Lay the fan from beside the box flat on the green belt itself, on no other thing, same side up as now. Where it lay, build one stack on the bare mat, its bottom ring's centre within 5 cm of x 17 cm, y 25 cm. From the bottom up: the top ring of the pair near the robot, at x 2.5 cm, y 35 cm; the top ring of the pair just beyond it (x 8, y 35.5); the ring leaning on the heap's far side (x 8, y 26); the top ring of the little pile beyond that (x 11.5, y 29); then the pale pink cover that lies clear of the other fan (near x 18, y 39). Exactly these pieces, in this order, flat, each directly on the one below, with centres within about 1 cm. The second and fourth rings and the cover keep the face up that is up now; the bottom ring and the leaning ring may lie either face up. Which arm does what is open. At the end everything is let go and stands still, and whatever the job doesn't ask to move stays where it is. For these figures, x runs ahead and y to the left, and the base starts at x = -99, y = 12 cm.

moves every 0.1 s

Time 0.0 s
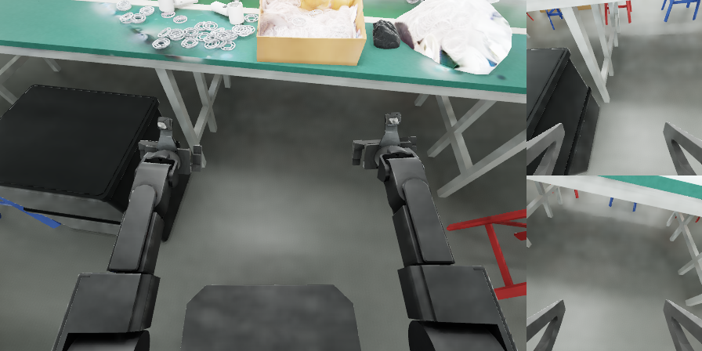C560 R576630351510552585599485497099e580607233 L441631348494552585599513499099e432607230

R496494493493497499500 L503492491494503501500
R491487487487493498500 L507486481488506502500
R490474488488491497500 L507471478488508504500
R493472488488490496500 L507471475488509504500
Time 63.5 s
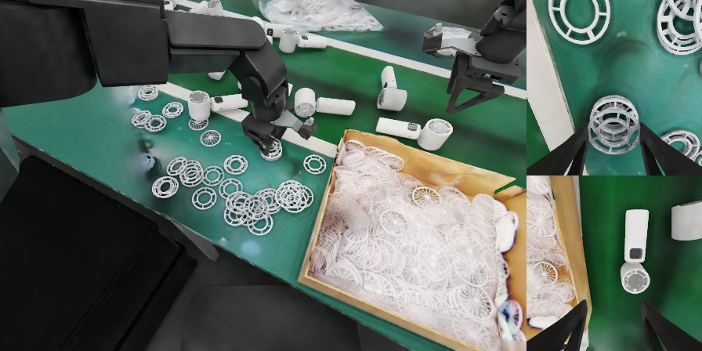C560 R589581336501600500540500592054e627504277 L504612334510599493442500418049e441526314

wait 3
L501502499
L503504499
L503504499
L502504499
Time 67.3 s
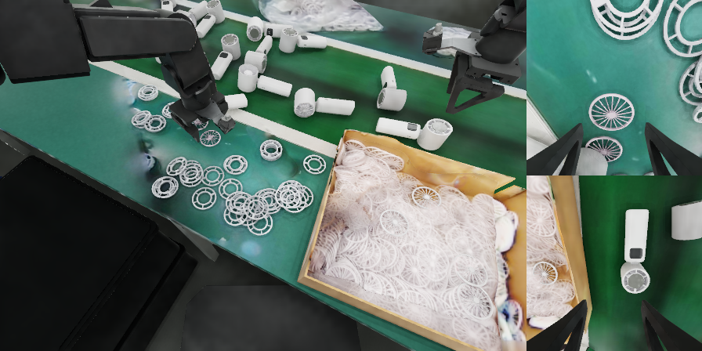C560 R589581336501600500540500592054e627504277 L465613344501600501431501428061e419521308

L496505498
L497503500
L497502500
L496502500
L497502500e501496501
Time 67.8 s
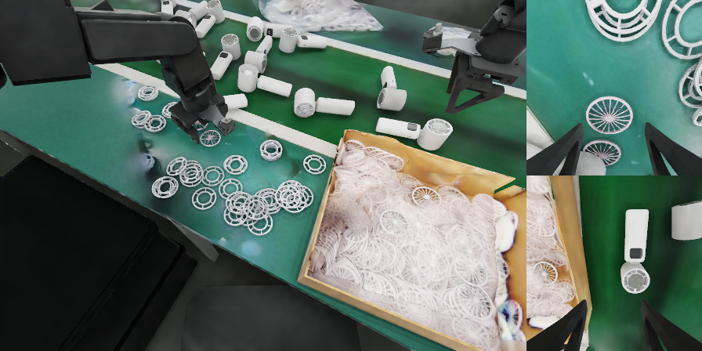C560 R589581336501600500540500592054e627504277 L465614344500600500431501428061e419522308

L497501501e501496501
L498498501
L502495503
L502496502
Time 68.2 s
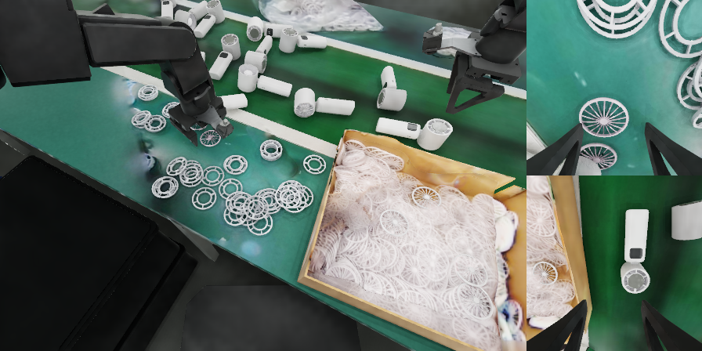C560 R589581336501600500540500592054e627504277 L464615343499600499431499427061e420522308

L502496503
L501496503
L501497502
hold
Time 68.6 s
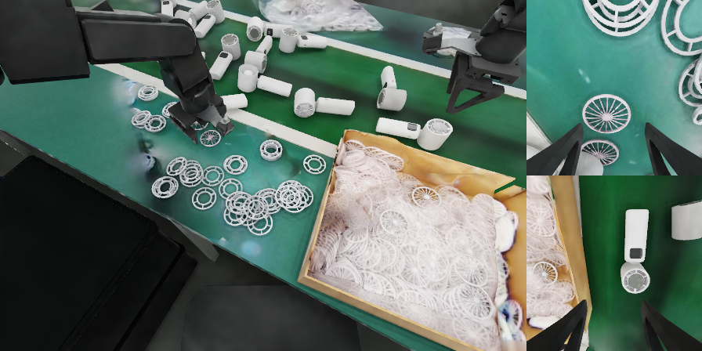C560 R589581336501600500540500592054e627504277 L464614344500600500431500427061e420521308

hold
hold
L504502500
L506504501
L507505501
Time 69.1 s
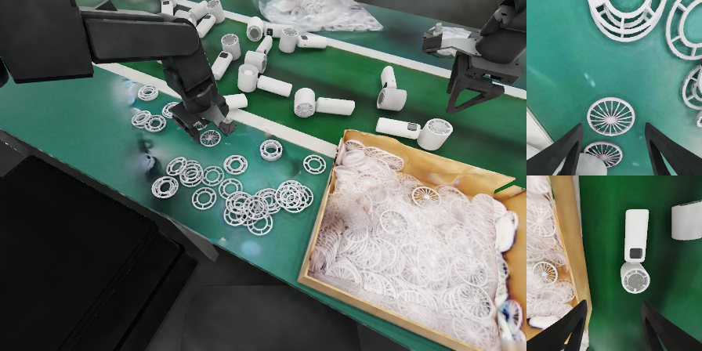C560 R589581336501600500540500592054e627504277 L466614344500600500431500428061e421521308

L505507500
L501510498
L500512497
L498513496
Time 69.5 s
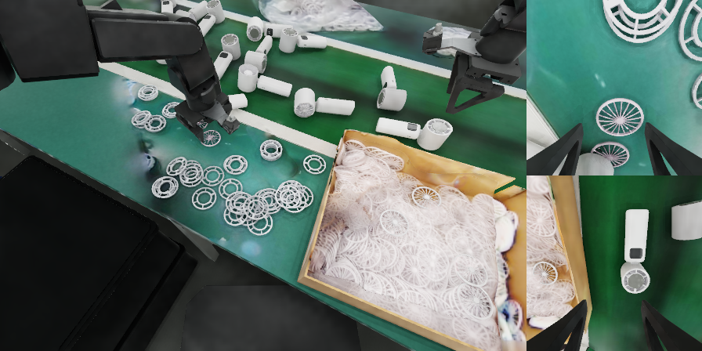C560 R589581336501600500540500592054e627504277 L467614346501600501431502427061e422522309

L498512494
L497511494
L498510495
L497510495
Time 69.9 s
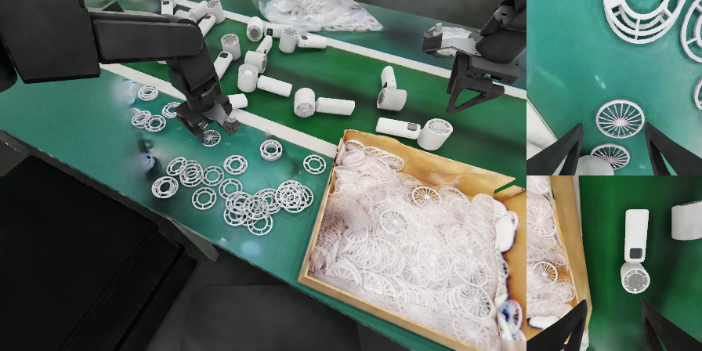C560 R589581336501600500540500592054e627504277 L467615346501600501431501427061e422522309

L498510495
L498508495
L499503498
hold
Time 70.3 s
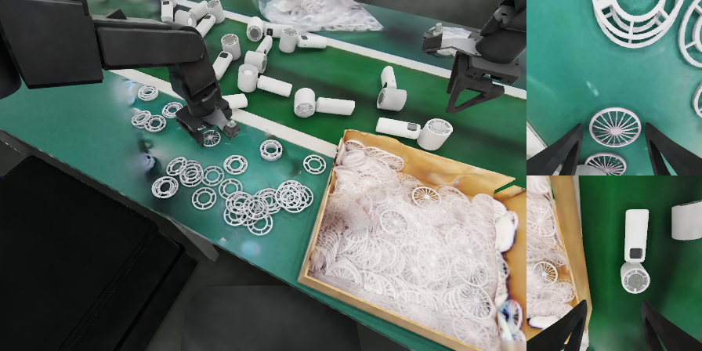C560 R589581336501600500540500592054e627504277 L467617344500600500431500427061e423523309

hold
L500501500
L500502500
L499502500500500500483
L500502499500500500483
L500501499500500500490
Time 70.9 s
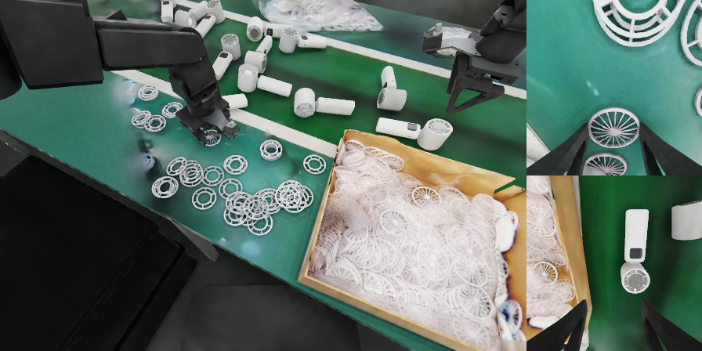C560 R589581336501600500540500592054e627504277 L467618345500600500431500427049e423524309

L500501499500500499495
L500501499500500499495
L499501499500500500495
L499493499500500500505
L500486498
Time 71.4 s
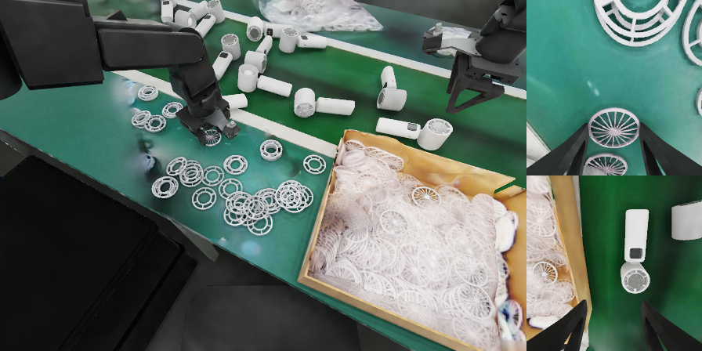C560 R589581336501600500540500592054e627504277 L467618344500600500431500427049e423523309

L512473497
L525461496
L536466499503501499500
L541480498503502499500
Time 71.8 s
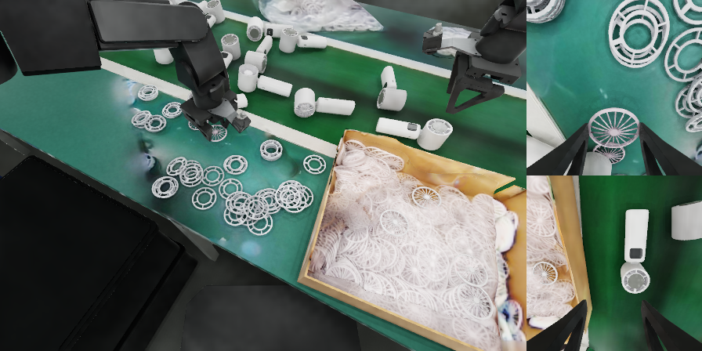C560 R589581336501600500540500592054e627504277 L474609342499600499434499425049e424520310

L545492491501503499500
L530494493
L525495494
L530494493
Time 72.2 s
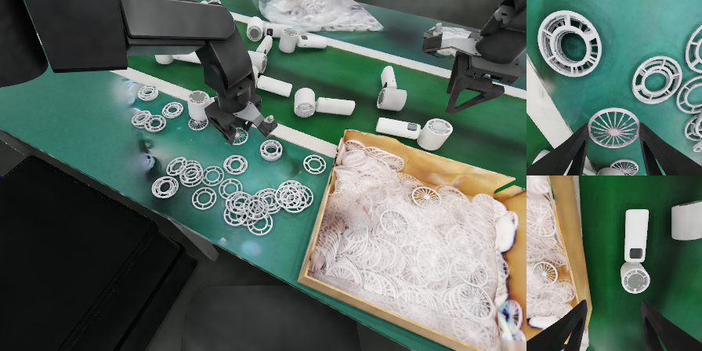C560 R589581336501600500540500592054e627504277 L486609338500600499433499426049e432520312

L538494492
L530493494
L520497498
L515499499
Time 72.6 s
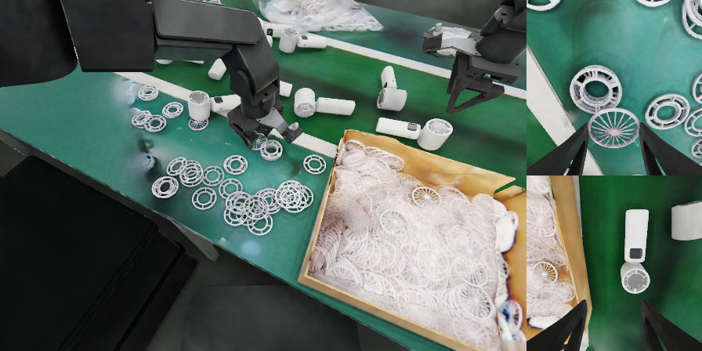C560 R589581336501600500540500592054e627504277 L496609335500600500432500427049e440521314

L517500498
L515501499
L511502499
L509503498
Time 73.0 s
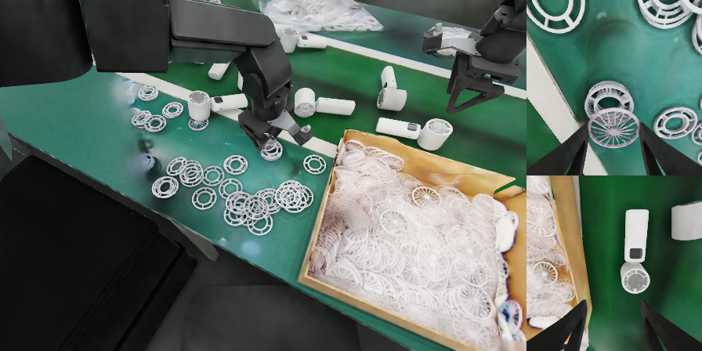C560 R589581336501600500540500592054e627504277 L501610334500600501431500427049e444521314

L508503498
L508503498
L508503499
L508502498
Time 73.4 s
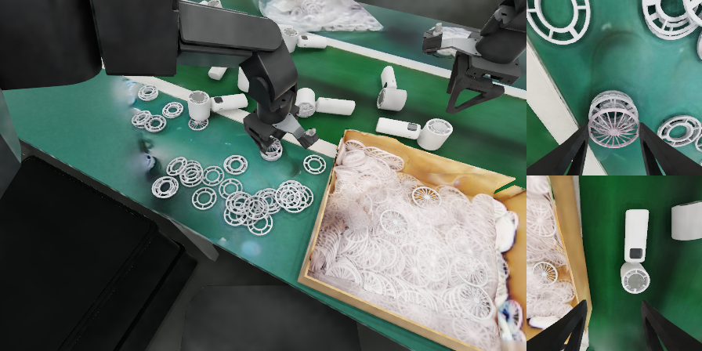C560 R589581336501600500540500592054e627504277 L504611334500600500431500427049e446522314

L505501499
L503500500
hold
hold
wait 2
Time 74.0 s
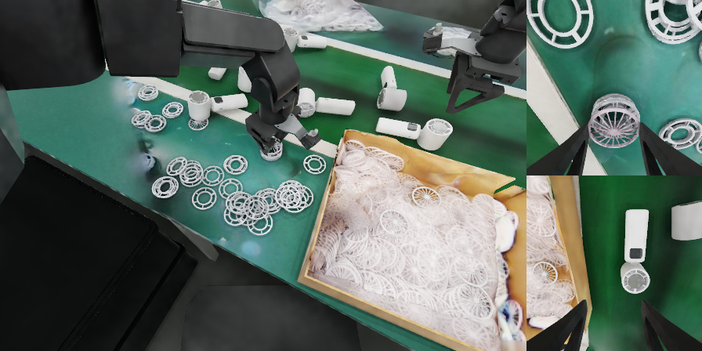C560 R589581336501600500540500592054e627504277 L504611334500600500431500427049e446522315

L501501499
L500503499
L499504499
L499504500
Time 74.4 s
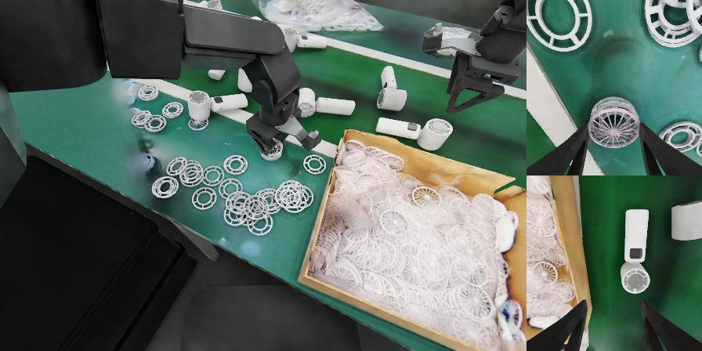C560 R589581336501600500540500592054e627504277 L505612333500600500432500427049e447523315

L499502501500500501514
L499501502500500501514
L500500501501501500510
hold
